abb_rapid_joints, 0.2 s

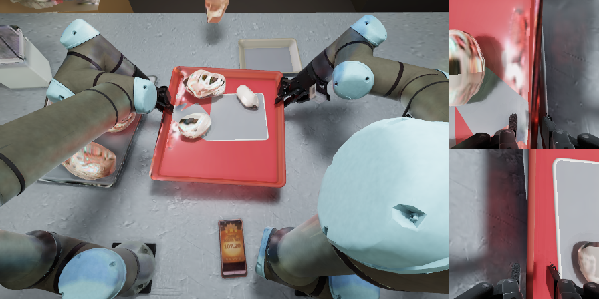R joints 72 -81 112 -114 -65 -16, 525 -197 140, 2 44 -90, 5 90 44, 30. L joints 78 -82 116 -128 -116 -9, 490 197 143, -3 -43 -90, 6 90 -43, 29. Camera 80 -11 767, 39 1 -92, 1 -100 -1
T_ROB_R: MoveAbsJ [71.9,-81.0,111.6,-114.0,-65.4,-15.7], vmax, fine, tool0;
T_ROB_R: g_MoveTo 30.3;
T_ROB_L: MoveAbsJ [78.0,-82.4,116.2,-128.3,-115.7,-8.5], vmax, fine, tool0;
T_ROB_L: g_MoveTo 29.2;

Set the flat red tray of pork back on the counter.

T_ROB_R: MoveAbsJ [71.9,-81.0,111.6,-114.1,-65.4,-15.7], vmax, fine, tool0;
T_ROB_R: g_MoveTo 29.7;
T_ROB_L: MoveAbsJ [78.0,-82.5,116.0,-127.9,-115.4,-8.5], vmax, fine, tool0;
T_ROB_L: g_MoveTo 30.0;
